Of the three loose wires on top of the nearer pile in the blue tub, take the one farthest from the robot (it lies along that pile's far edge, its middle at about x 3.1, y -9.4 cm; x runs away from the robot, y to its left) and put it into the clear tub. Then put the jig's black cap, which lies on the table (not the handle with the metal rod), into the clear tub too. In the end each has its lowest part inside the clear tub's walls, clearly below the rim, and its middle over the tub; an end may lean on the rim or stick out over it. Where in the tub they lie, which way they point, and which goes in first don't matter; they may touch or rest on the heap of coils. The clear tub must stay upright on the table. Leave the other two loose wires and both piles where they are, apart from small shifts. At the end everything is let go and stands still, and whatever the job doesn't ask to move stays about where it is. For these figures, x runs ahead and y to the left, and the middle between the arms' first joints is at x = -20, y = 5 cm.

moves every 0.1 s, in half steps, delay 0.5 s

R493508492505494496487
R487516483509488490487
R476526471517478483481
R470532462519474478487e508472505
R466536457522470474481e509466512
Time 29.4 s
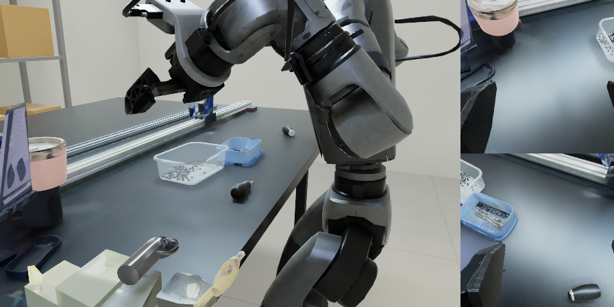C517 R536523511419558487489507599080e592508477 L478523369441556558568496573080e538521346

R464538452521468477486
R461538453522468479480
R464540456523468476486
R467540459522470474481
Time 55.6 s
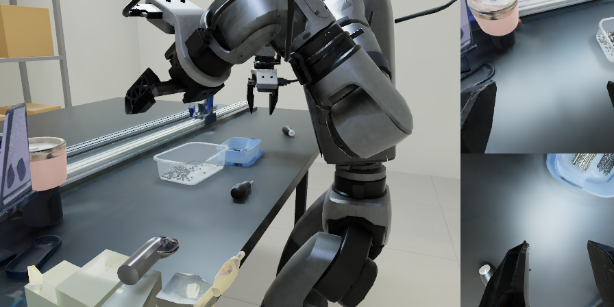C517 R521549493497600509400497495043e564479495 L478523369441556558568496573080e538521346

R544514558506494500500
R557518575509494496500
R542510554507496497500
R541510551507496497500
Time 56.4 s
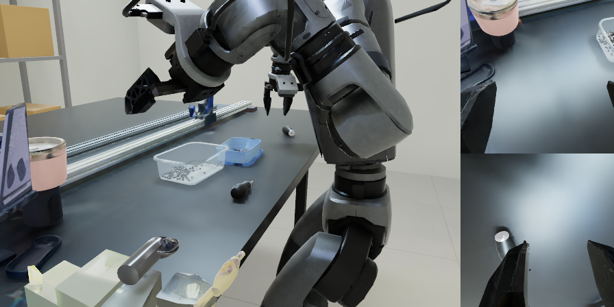C517 R532553510495599515401497483043e569475492 L478523369441556558568496573080e538521346

R530504533505502496500
R529504532505502496500
R529504530506502498500
R527502526505502496500
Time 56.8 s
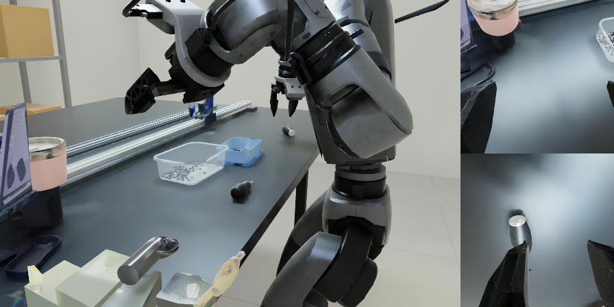C517 R537555517493598518402497478043e569475492 L478523369441556558568496573080e538521346

R526502524503504497500
R526502522503504497500
R526502522503504497500
R526500522505504496500
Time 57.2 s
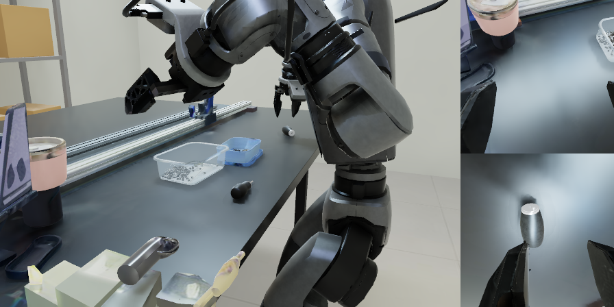C517 R540556521493598519403498476043e569476493 L478523369441556558568496573080e538521346

R523500521505504496500
R521498516503504497500
R518498514503506497500
R518498513503506497500
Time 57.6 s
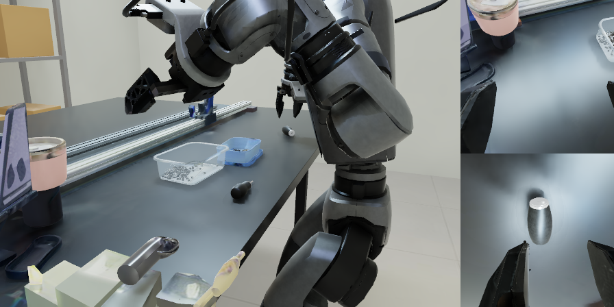C517 R541557523493598519403498475043e569477493 L478523369441556558568496573080e538521346

R518498513503506497500
R518498513503506497500
R517498511503506497500
R518498513503506497500
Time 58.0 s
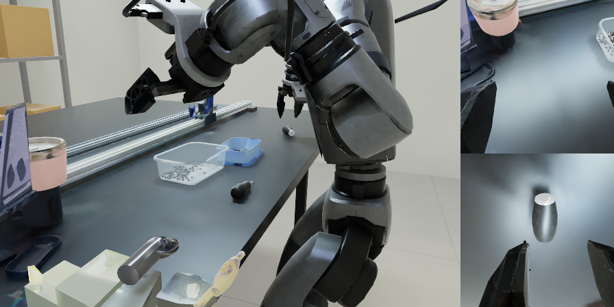C517 R542557524492598520404498474043e569477493 L478523369441556558568496573080e538521346

R519498510503506497500
R519498510503506497500
R517498511503506497500
R518496513503506497500
R518496513503506497500
R518496513503506497500
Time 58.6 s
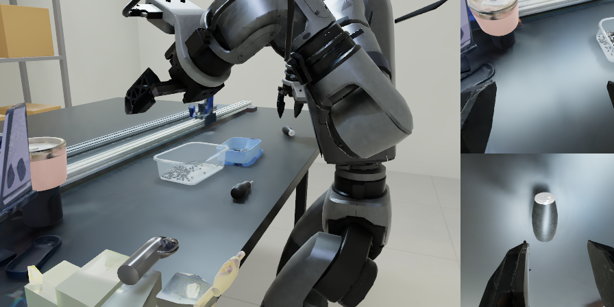C517 R542557524492598520403498474043e569477493 L478523369441556558568496573080e538521346

R518496513503506497500
R518496513503506497500
R518496513503506497500
R514496509
R508498505
R505498502
R505498502
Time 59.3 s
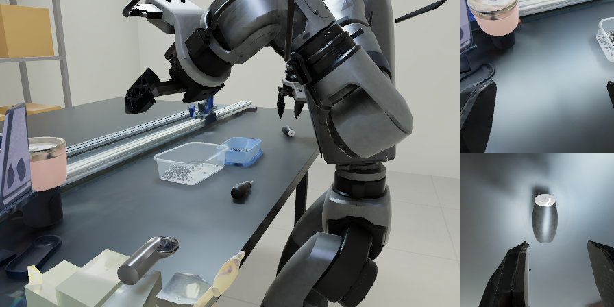C517 R542557524493598521403498474043e569477493 L478523369441556558568496573080e538521346

R505500502
hold
hold
hold
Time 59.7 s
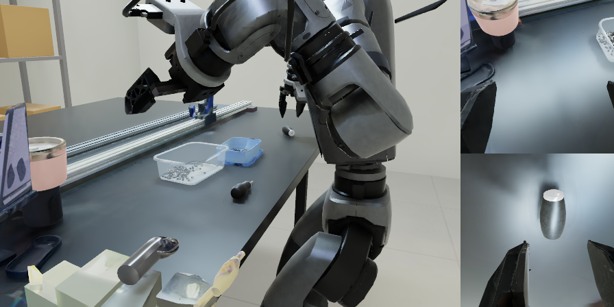C517 R544557525494597522403499476043e569477493 L478523369441556558568496573080e538521346

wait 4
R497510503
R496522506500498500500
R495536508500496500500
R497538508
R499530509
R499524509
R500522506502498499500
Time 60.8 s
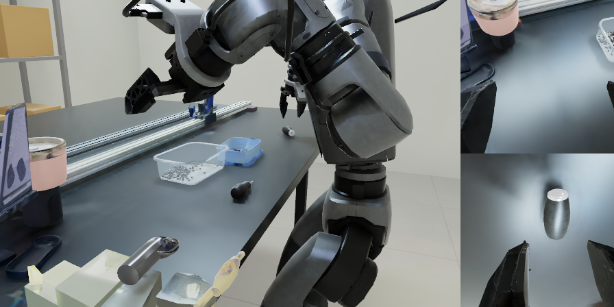C517 R544559526494597521403499476043e568478493 L478523369441556558568496573080e538521346

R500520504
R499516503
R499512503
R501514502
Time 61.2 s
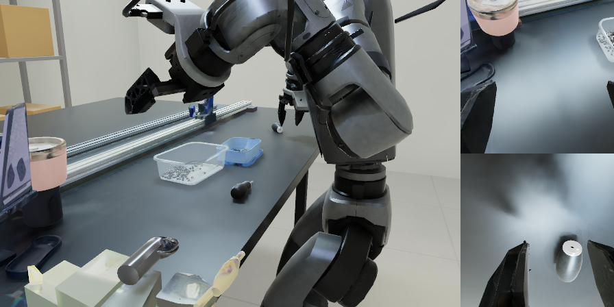C517 R543565527494598521403499475043e567483495 L478523369441556558568496573080e538521346

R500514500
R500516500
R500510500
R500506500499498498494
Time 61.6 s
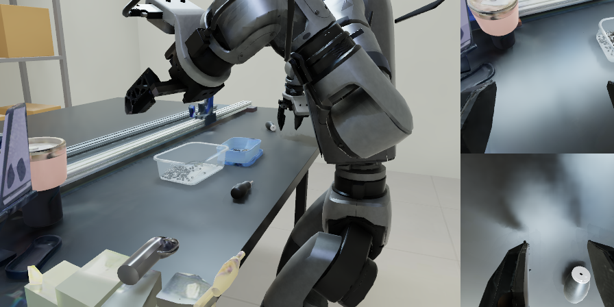C517 R543568527494597522403499475043e566485495 L478523369441556558568496573080e538521346

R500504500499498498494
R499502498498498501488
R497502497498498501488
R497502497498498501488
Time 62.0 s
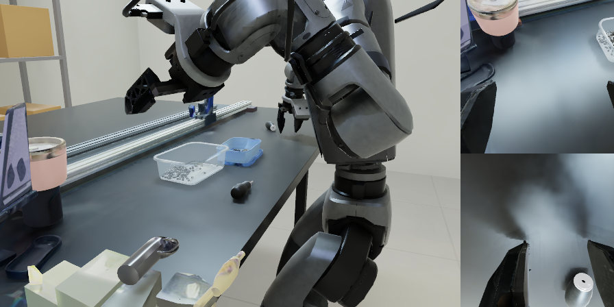C517 R543570527494597522403499475043e565487495 L478523369441556558568496573080e538521346

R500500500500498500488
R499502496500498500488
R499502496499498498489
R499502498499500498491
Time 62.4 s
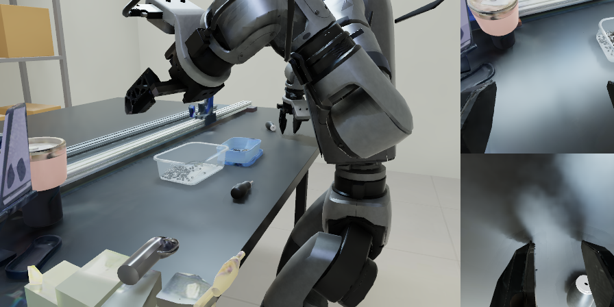C517 R543570527493598521403499474028e565487495 L478523369441556558568496573080e538521346

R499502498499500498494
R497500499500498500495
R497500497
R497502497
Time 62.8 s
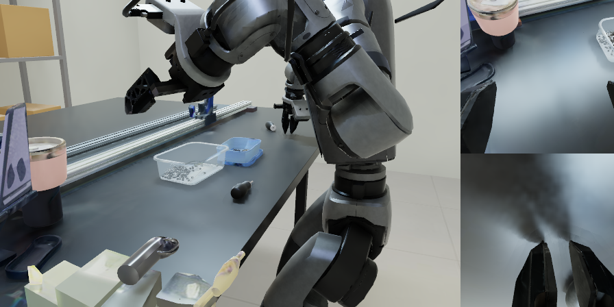C517 R543570528493597521403499474010e565487495 L478523369441556558568496573080e538521346

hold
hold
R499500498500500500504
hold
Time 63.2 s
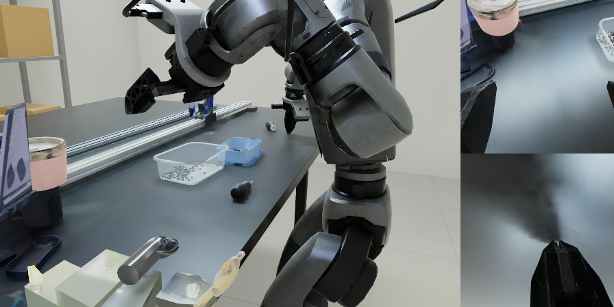C517 R543570528494597521403499474000e565487495 L478523369441556558568496573080e538521346

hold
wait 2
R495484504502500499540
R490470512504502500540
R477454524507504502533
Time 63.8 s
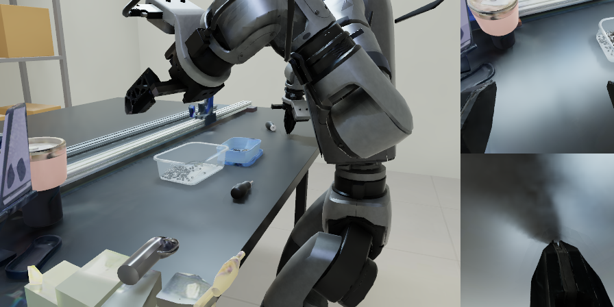C517 R543570528493597522403499474000e565487495 L478523369441556558568496573080e538521346

R467446532510506505514
R465456537510506505500
R469470537510506503500
R472482532508504503500
R478486526505502502500
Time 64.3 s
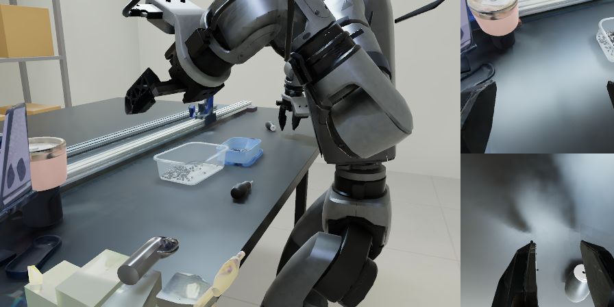C517 R542566530494597525403501474041e565485495 L478523369441556558568496573080e538521346

R484490519
R485492516504502500500
R486492514
R484494515505500502500
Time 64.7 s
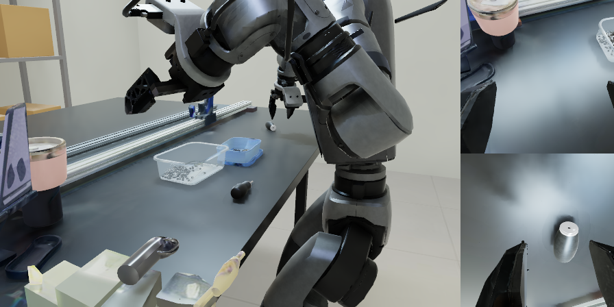C517 R536560536493595530403500477045e563485495 L478523369441556558568496573080e538521346

R484494515
R485494512
R483494513503502503500
R487494511
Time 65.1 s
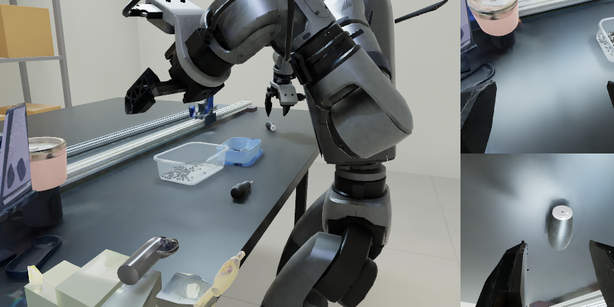C517 R534559539493594532402500479045e561486496 L478523369441556558568496573080e538521346

R488496507
R491496504
R492498501
R492496501
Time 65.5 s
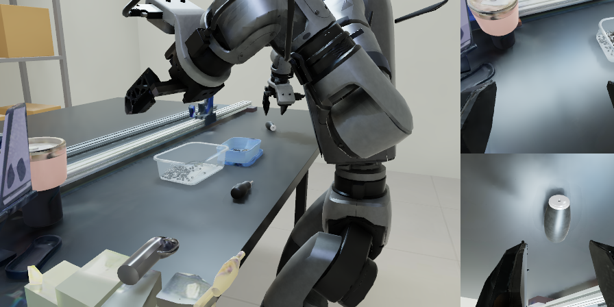C517 R533558541493594534402501479045e560487496 L478523369441556558568496573080e538521346

R492496501
R492498501
R492496501
R492496501
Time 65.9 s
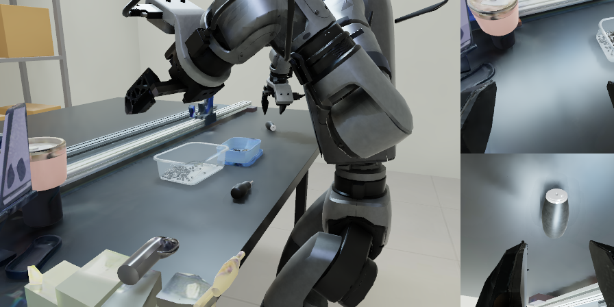C517 R533558542493594534402500479045e559487496 L478523369441556558568496573080e538521346

R490498502
R490498502
R492496501
R491496499
R491498499
R493496503
R492496501
R492496501
R492496501
R492496501
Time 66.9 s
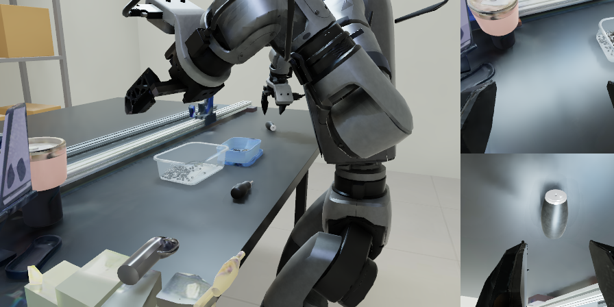C517 R532558542493594534402501479045e559487496 L478523369441556558568496573080e538521346

R492496501
R492496501
R492496501
R492496501
R492496501
R494498500
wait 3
R498510505
R499522509
R502532516500502500500
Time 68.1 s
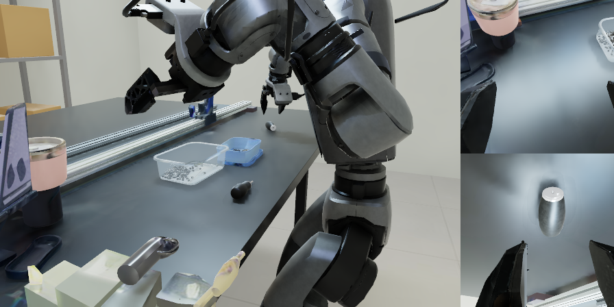C517 R532558542492594535402500479045e558488496 L478523369441556558568496573080e538521346

R506534517
R511528517
R510520515
R511518511
R508516510503502497500
R507514508
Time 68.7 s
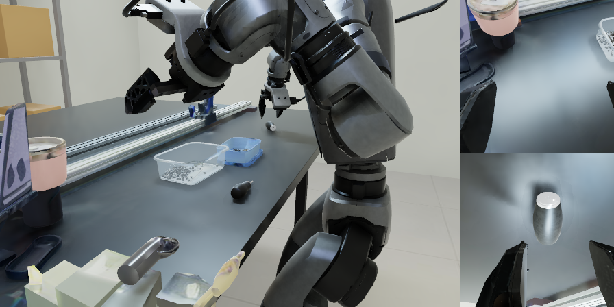C517 R530563543492594534402499479045e555492496 L478523369441556558568496573080e538521346

R507510508
R507510508
R507510508
R509510507
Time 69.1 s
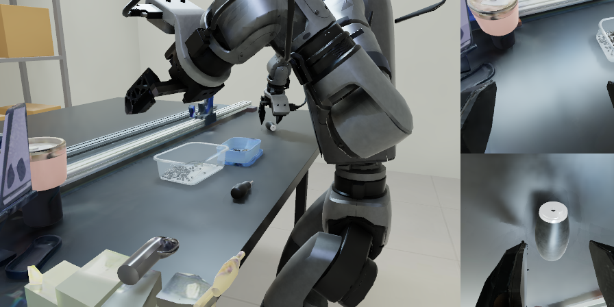C517 R531567545492594534402499480045e551497495 L478523369441556558568496573080e538521346

R512504508
R511500506501500497494
R508500505501500497494
R506500504501500497488
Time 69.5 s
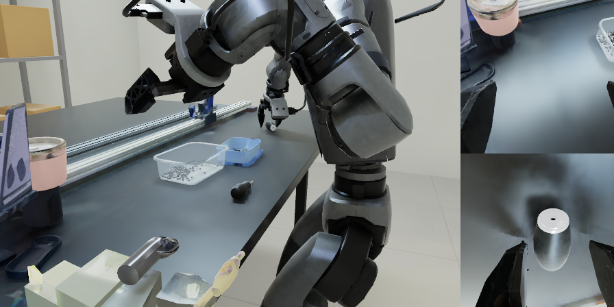C517 R530569545492593535402498480045e548500494 L478523369441556558568496573080e538521346

R505500502501500497488
R505500502500498496488
R505500502499498496488
R503500503499498496488
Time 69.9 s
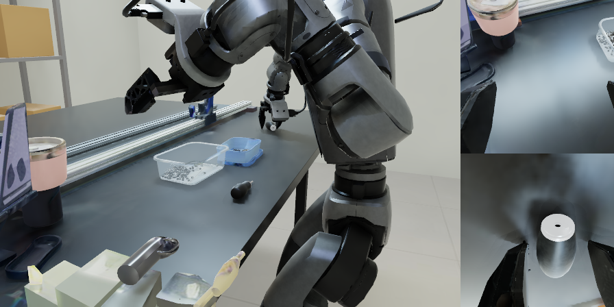C517 R531570545492593535402498481040e546502493 L478523369441556558568496573080e538521346

R503500503499498498494
R503500503501498497494
R503500503500500496494
R506500504500500496504
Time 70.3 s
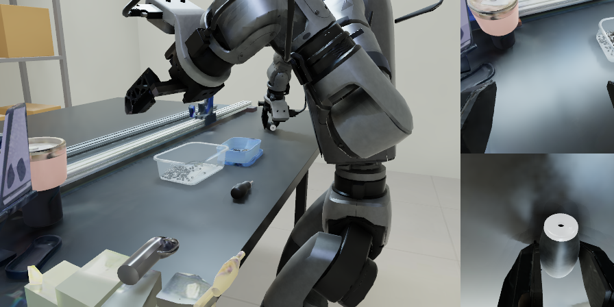C517 R531570545492593535402498481027e546503493 L478523369441556558568496573080e538521346

R505500502
R503500503
R505500502
R505500502
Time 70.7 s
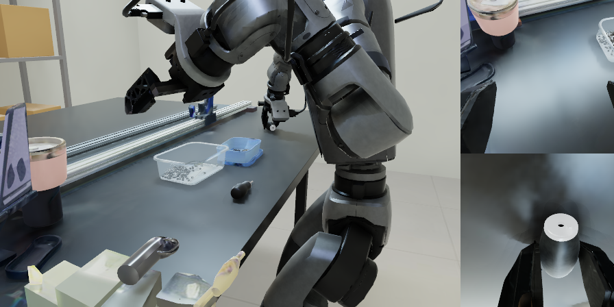C517 R531570545491593535402498481027e546503492 L478523369441556558568496573080e538521346

R505500502
R505500502
R505500502
R503500503
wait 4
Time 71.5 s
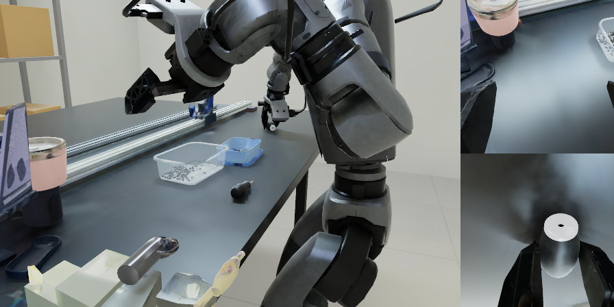C517 R531570545492593535402499481027e546503492 L478523369441556558568496573080e538521346

R497478497496500500500
R500478494500500500500
R501464485e573434523
R484456457499500503500e589420519
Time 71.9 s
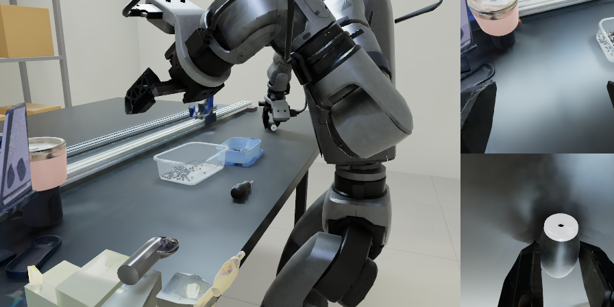C517 R531570546493593535402500481027e547502493 L478523369441556558568496573080e538521346

R451444422492498507500
R434460405486498509500
R443472408488502507500
R446478416490504506500
R450476419490504506500
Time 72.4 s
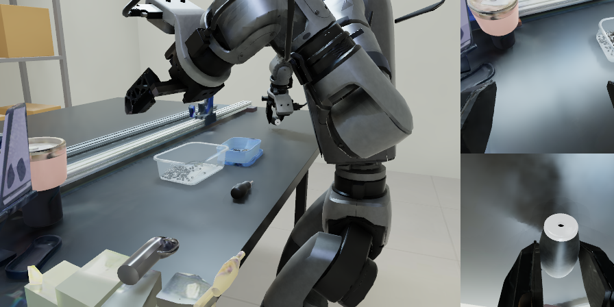C517 R536563546498593538402504483027e553494495 L478523369441556558568496573080e538521346

R448472421490504506500
R448470421491502505500
R448472421491502505500
R450472421491504505500
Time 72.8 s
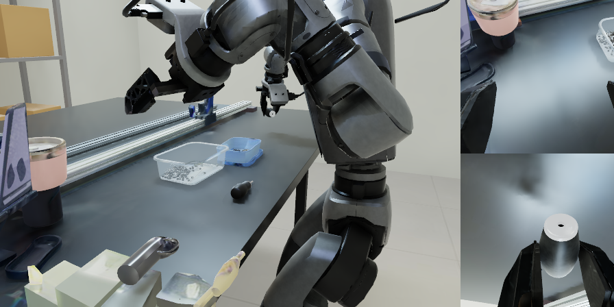C517 R528557531496595532401501484027e561485496 L478523369441556558568496573080e538521346

R450474421491504505500
R449480417491504505500
R451484416491502505500
R451484418491504505500
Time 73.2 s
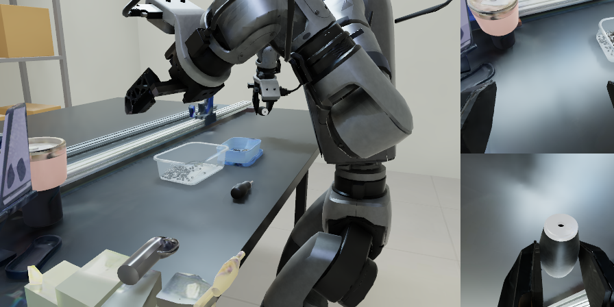C517 R521553518497596527401500486027e561483496 L478523369441556558568496573080e538521346

R451486418492504507500e468536501
R451488418492504507500e461540500
R450486421492502507500
R448482426495504508500
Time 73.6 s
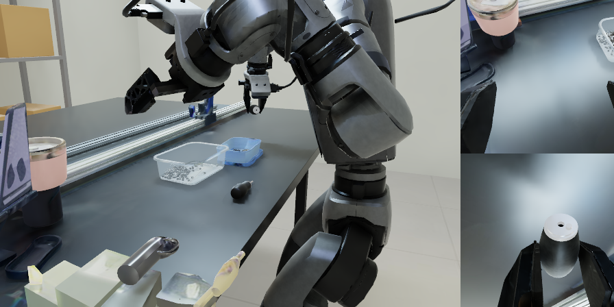C517 R515551506498597523401500490027e558485496 L478523369441556558568496573080e538521346

R450486425493504509500
R454488425492504507500
R456488425492504507500
R455490423492504507500e432504475
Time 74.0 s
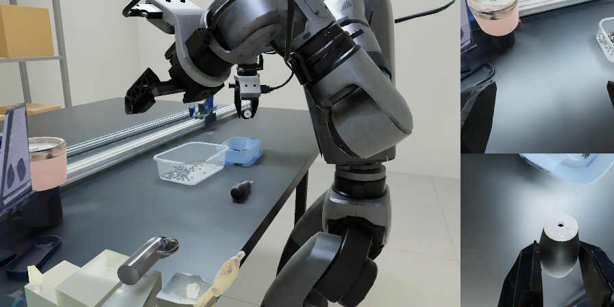C517 R508551491499599517400500493027e551491496 L478523369441556558568496573080e538521346

R455490423494504507500e430496469
R460494423491506504500
R464500422490506502500
R460496423489506504500
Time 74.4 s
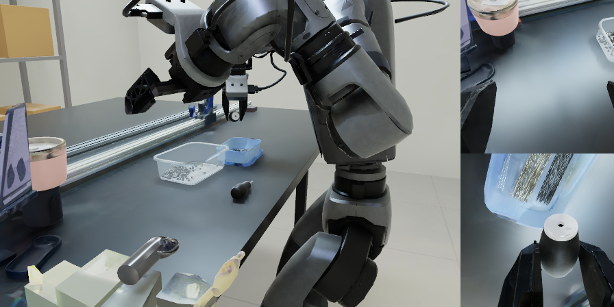C517 R501551478498599513400499495027e541495493 L478523369441556558568496573080e538521346

R457492422490506506500
R459490432491506505500e451488455
R464490441491504505500e459482460
R474492450493504503500
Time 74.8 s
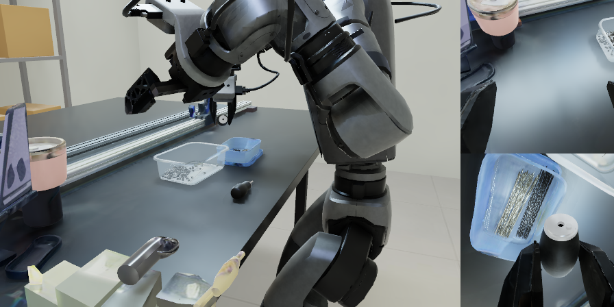C517 R494551465498600510400498498027e529496487 L478523369441556558568496573080e538521346

R482494460493502503500
R480490465493500505500
R481488467491498505500
R482488464491498505500
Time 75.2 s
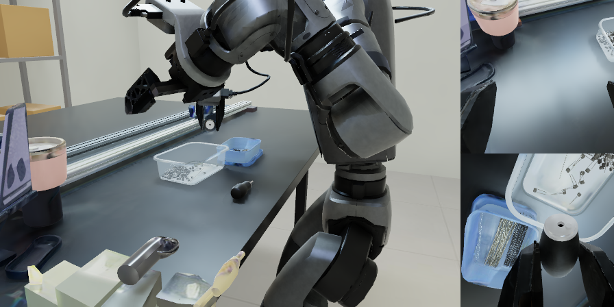C517 R488551454497600507400497501027e521497479 L478523369441556558568496573080e538521346

R482486469491498505500e487486483
R482486470494498507500e488484485
R487488471493498505500
R490492469493498503500
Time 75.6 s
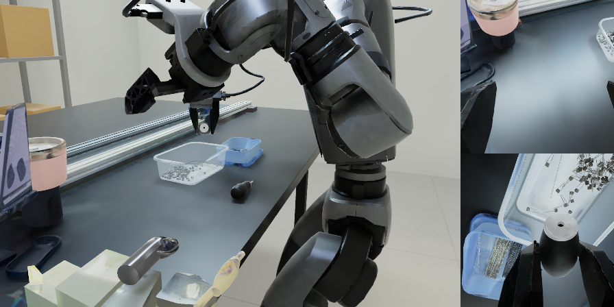C517 R486552450499600506400499503027e517496475 L478523369441556558568496573080e538521346

R489488470493498505500
R488486475493498505500
R490486478494496507500
R491486482493496505500
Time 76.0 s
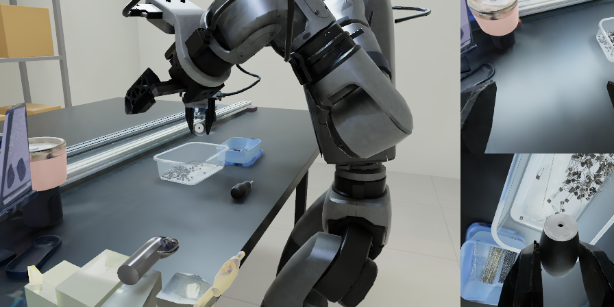C517 R484552447498600504400498504027e516495473 L478523369441556558568496573080e538521346

R491486482493496505500
R491486482493496505500
R491486482494496507500
R493486481494496507500
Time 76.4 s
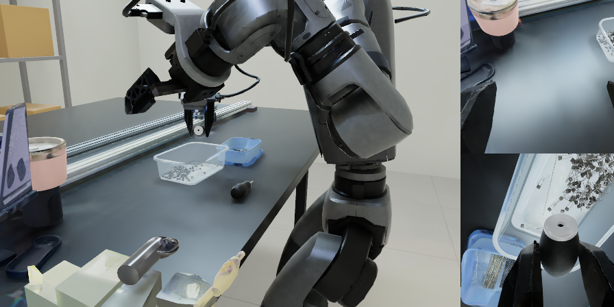C517 R484552446498600504400498505027e515495471 L478523369441556558568496573080e538521346

R493486481495496504500
R493486481495496504500
R492486484495496504500
R494488483493496505500
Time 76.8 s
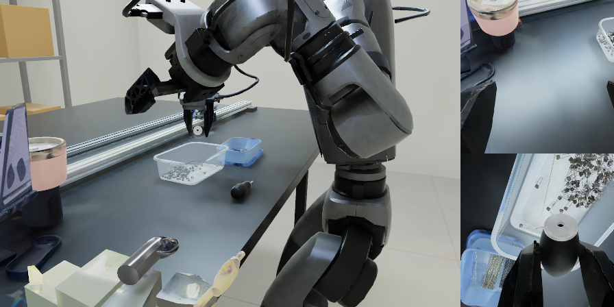C517 R484552446498600504400498505027e515495471 L478523369441556558568496573080e538521346

R494488483493496505500
R494488483493496505500
R495488481493496505500
R495488481495496504500
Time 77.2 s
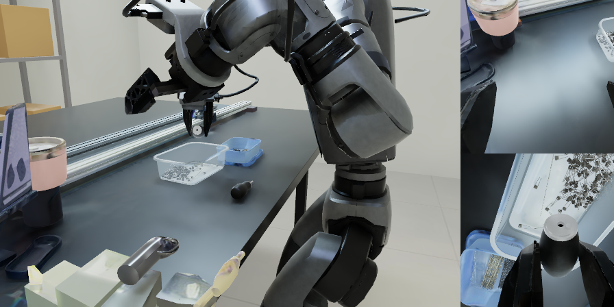C517 R483552445498600504400498505027e515495471 L478523369441556558568496573080e538521346

R495488481495496504500
R495488481493496505500
R494488483493496505500
R494486483493496505500
R495486482495496504500
R495488481495496504500
R495488481493496505500
R493488481493496505500
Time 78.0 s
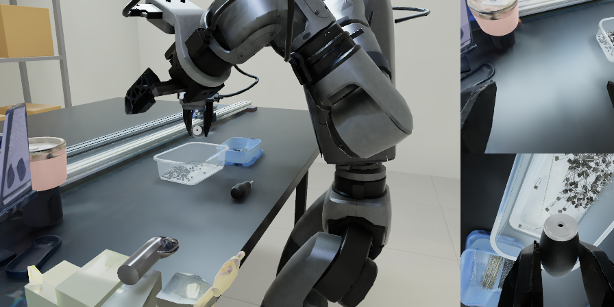C517 R483552445498600504400498504027e515495471 L478523369441556558568496573080e538521346

R494488483493496505500
R494488483495496504500
R495488482495496504500
R495488481493496505500
R493488481493496505500
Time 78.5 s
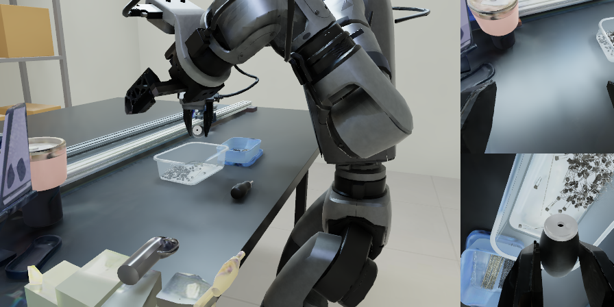C517 R484552446498600504400498505027e515496472 L478523369441556558568496573080e538521346

R492502479487494505500
R490516480481494505500
R488528479475494507500
R483526479476494509500
R483520479478492510500
R483514479485494510500
R486508480488496509500
R486504480492496507500
R486502480492496507500
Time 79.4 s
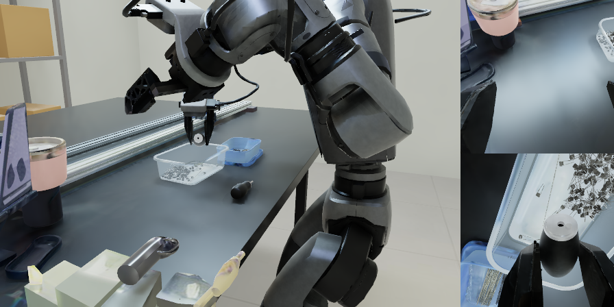C517 R484559445498600495400498504027e517500473 L478523369441556558568496573080e538521346

R487500482492496507500
R488500481493496505500
R488498481494496507500
R488500481494496507500
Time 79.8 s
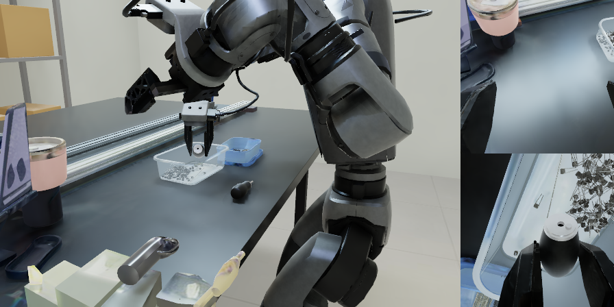C517 R483564445497599490400497504027e519504474 L478523369441556558568496573080e538521346

R491498482494496507500
R491492482496496506500
R491488482495496504500
R491488482495496504500
